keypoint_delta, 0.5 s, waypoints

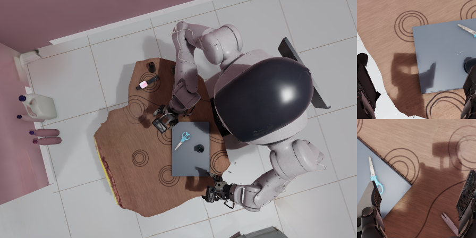R -79 1140 55, -47 77 -43, -69 -2 73, 98. L 131 1162 -257, -79 61 10, 14 1 99, 107. Camera 1398, 0 100 6, 100 0 0

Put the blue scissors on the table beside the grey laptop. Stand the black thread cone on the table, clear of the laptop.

R558552476519515520523516497 L529526547531506519494507536
